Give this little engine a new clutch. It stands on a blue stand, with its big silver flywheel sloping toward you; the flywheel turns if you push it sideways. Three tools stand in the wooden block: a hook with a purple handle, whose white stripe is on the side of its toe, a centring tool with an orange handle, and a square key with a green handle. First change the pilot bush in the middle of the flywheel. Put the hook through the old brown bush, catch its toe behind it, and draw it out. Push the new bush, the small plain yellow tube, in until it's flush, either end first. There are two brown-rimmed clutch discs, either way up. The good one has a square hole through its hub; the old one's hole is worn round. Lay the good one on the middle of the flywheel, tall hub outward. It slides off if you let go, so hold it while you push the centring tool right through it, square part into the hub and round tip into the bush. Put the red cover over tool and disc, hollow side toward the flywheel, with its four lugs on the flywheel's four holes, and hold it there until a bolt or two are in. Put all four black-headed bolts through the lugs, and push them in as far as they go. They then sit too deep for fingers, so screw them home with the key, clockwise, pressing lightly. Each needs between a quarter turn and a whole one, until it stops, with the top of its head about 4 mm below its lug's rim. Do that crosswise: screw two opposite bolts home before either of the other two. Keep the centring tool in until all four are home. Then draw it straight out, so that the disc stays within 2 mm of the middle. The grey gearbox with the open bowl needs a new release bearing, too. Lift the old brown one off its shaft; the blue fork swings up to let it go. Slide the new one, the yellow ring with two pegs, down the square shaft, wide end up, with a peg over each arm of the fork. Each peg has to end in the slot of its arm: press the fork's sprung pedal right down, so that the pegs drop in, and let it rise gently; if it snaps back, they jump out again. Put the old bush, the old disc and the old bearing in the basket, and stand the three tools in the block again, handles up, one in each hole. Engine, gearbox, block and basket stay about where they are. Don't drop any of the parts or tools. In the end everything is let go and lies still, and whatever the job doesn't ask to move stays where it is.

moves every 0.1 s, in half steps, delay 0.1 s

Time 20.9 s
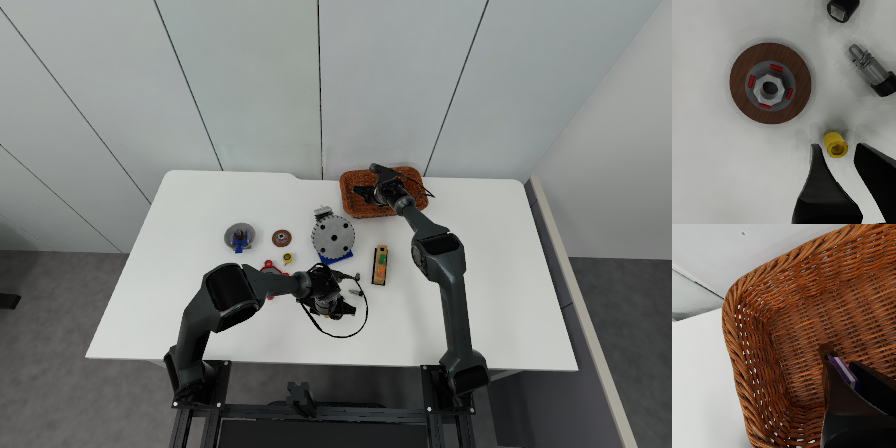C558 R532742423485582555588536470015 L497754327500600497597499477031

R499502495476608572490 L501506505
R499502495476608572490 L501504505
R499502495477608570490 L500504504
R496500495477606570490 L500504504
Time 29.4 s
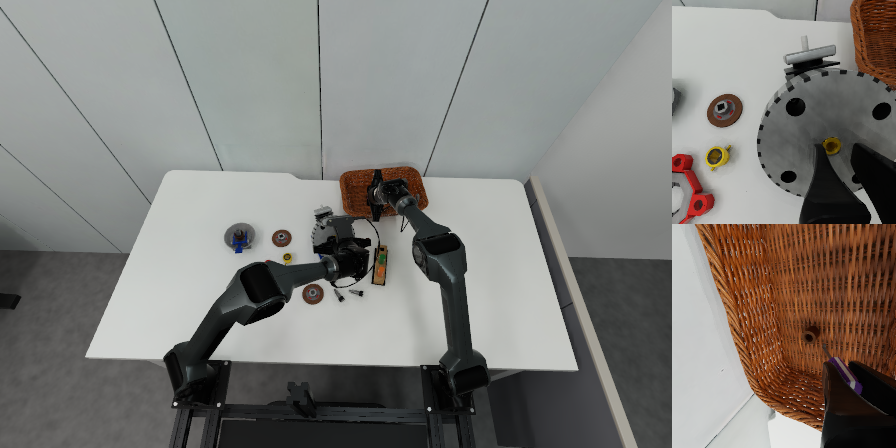C558 R532741425489583554497554416015 L503731378480574564597509521012

L498494496498498499489
L498494496
L499494497
L499494497
L498500503
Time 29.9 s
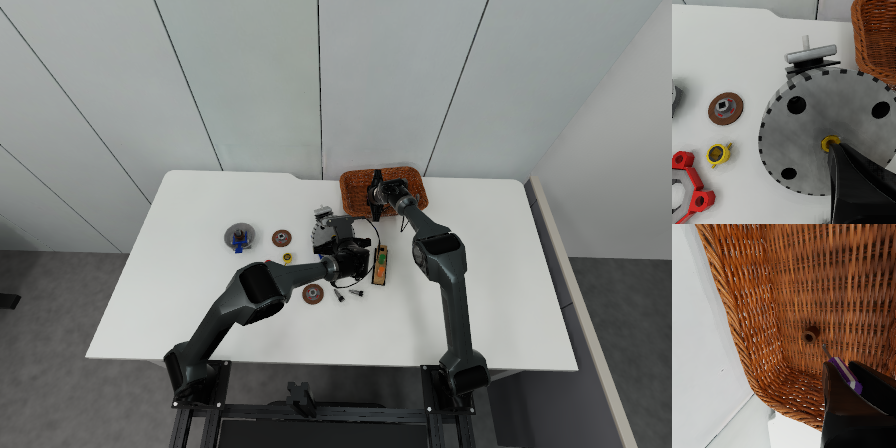C558 R532741425489583554497554416015 L503731378480574564597508522000

L498504508
L497506512
L495510516
L496514519
L499514518
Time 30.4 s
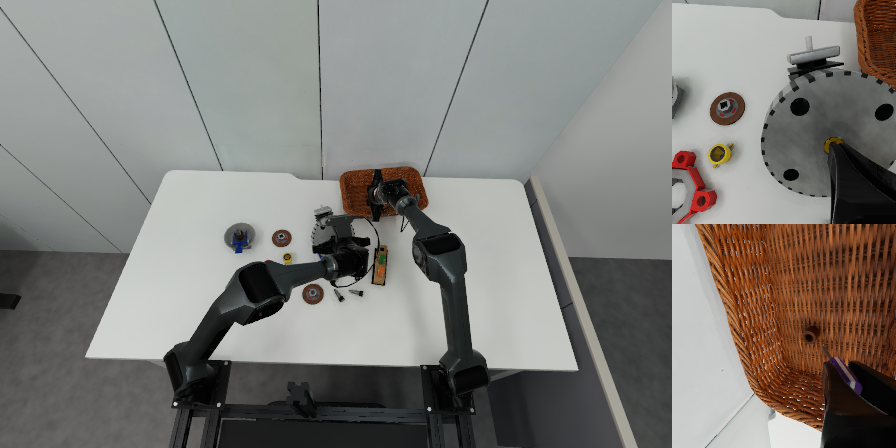C558 R532741425489583554497554416015 L502731378479574563597508522000

L502512513
L504508509
L504506509
L504506509
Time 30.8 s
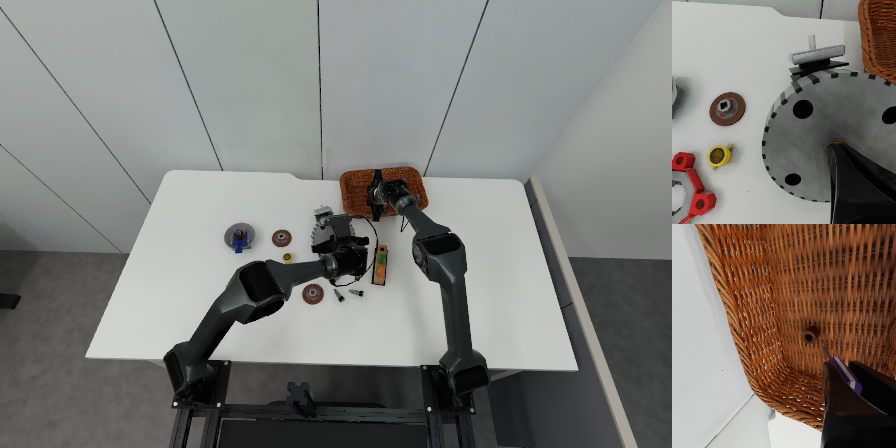C558 R532741425489583554497554416015 L502732379479575563597509523000

L504506509
L502504508
L501502505
L501502503
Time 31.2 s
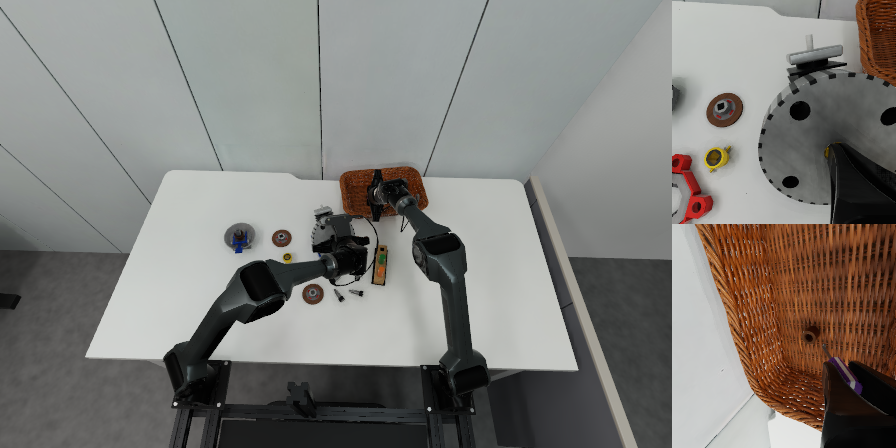C558 R532741425489583554497554416015 L502733380480575563597508522000

hold
L500500500
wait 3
R502490492 L504484481
R504480486 L507468465
R504460481500498500490 L481470442495516516514
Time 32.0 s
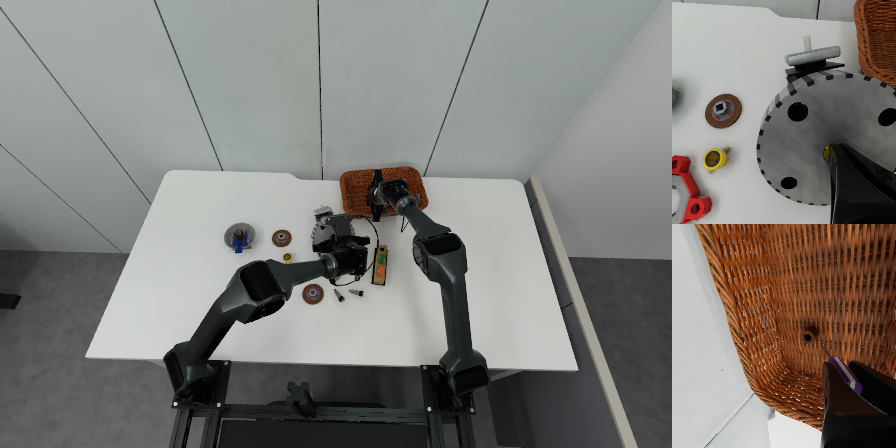C558 R532740424489584554498554416015 L503732379480574564597508521000

R503444483 L453474422492532530506
R500430479500490496490 L418494410486550547500
R499422474502482489490 L400506409484562555500
R495440469503452472490 L394512419481568561506
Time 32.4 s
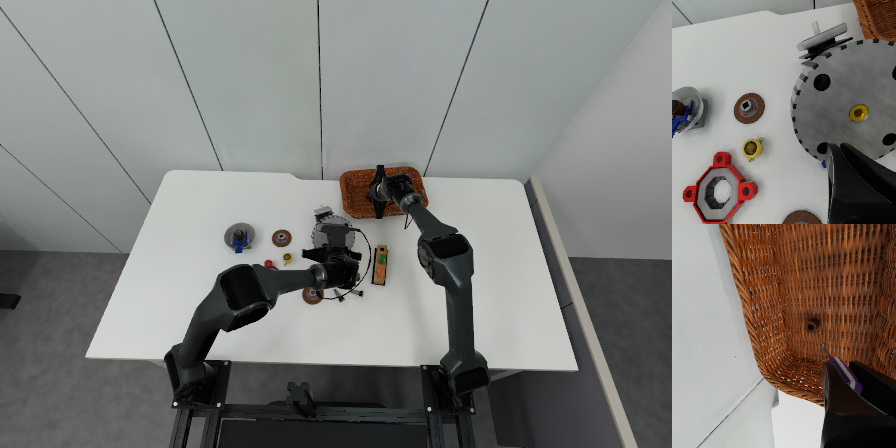C558 R533729421488583554501554416015 L491730366478574563595531497003

R490458469505424456490 L393514433482570562507
R489478463504404446490 L408514455480576565508
R488482461506396443490 L423512473480582569505
R492482458507394444490 L433512491479586576507
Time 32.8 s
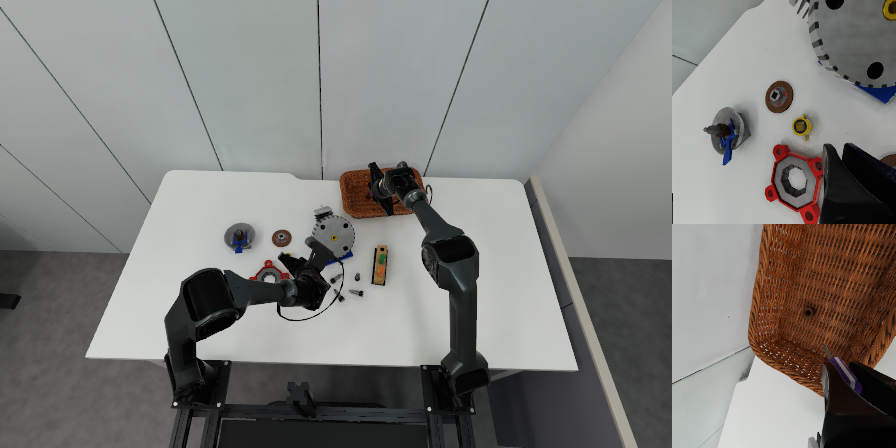C558 R532724414485586548550549429015 L475733357478574564567558455012

R494480455508394447490 L434512501478586577505
R502488450508392447490 L437512512478588577507
R504496446505392447490 L439512517478588577505
R506502443503390448490 L446512524477588579507
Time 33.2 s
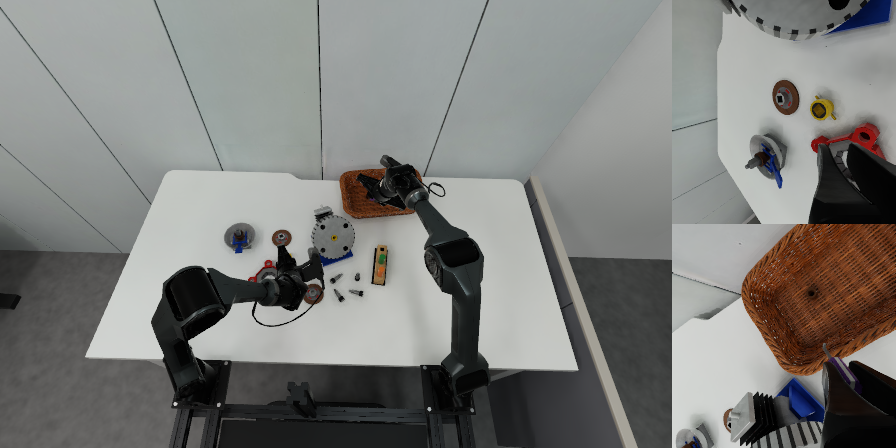C558 R531721406481589541591532474015 L465735359479573565507567426021

R508504440497390450490 L452514530477588579505
R511508437493390452490 L460514548478586577506
R515512435491390453490 L464516562478586577500
R519516432489388456490 L480516590479584576506
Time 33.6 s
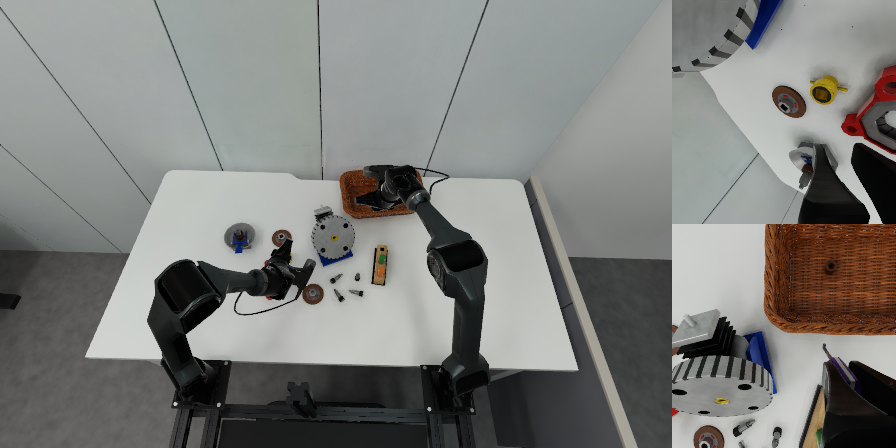C558 R533722395482595526594509532014 L458738367479573566445546431028

R520520431487388460490 L498514615478582573505
R523518430486386464490 L510514624480578569506
R526516432484386468490 L514518619479574567500
R528516437482388471490 L509534575486546543500
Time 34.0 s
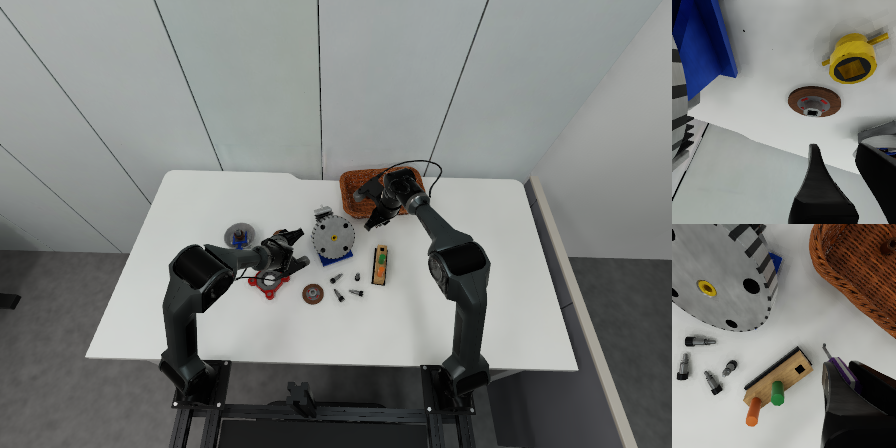C558 R538724383489599509557499582015 L458741388481572567408510463035

R526516443483390474490 L505546535492522521500
R519532460488428481490 L502536508497504505500
R513546478494462490490 L502516501
R507542492498488496490
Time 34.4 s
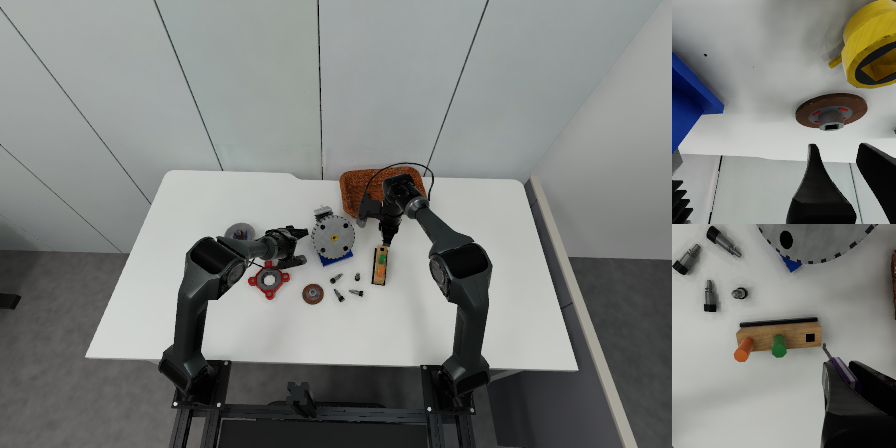C558 R542728376497600497516503599015 L459747392481573566404499473036

R503532502 L502494501
R501526505 L500496500
R501528503 L500496500
R502524501
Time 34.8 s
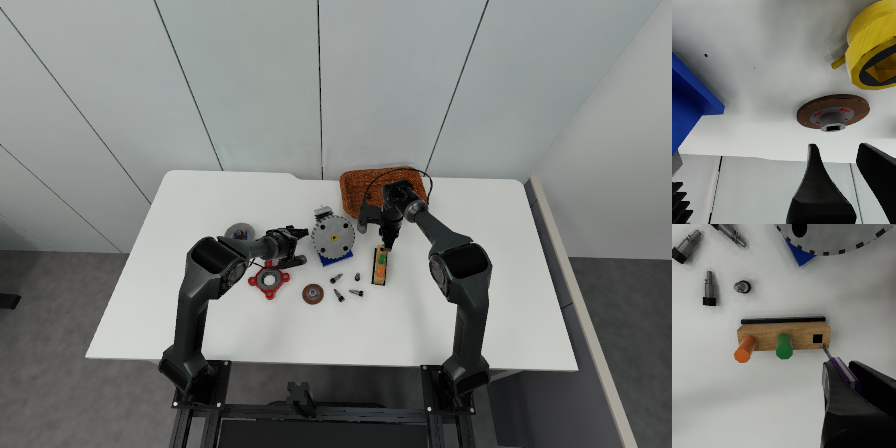C558 R542730376496600498515502599015 L459747392481573566404500472036

R502522501
R502518501
R502516501
R502516501
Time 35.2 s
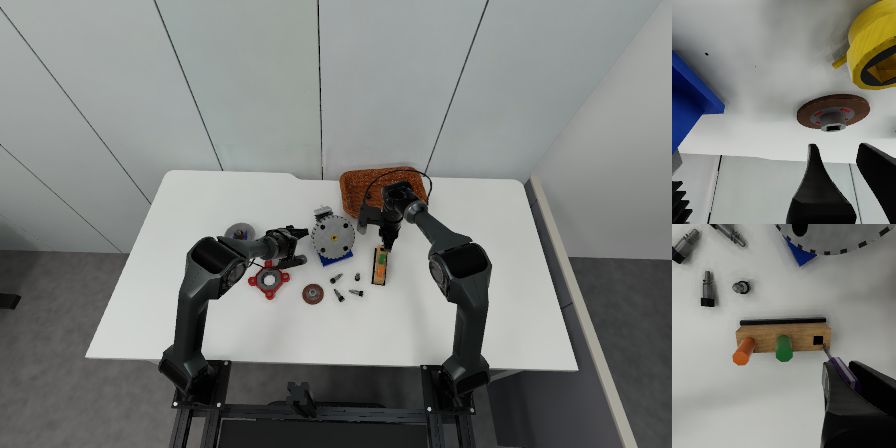C558 R542731376496600498515502599015 L459747392481573566404500472036

R502516501
R502512501
R502508501
hold
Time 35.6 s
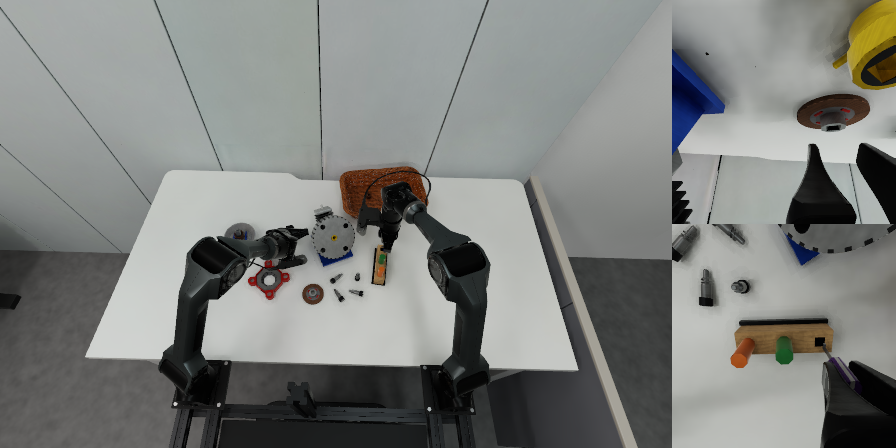C558 R542733376497600497514503599015 L459747392481573566404500472036

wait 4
R498502496
R496506495502498501490
R498510496
R500512500
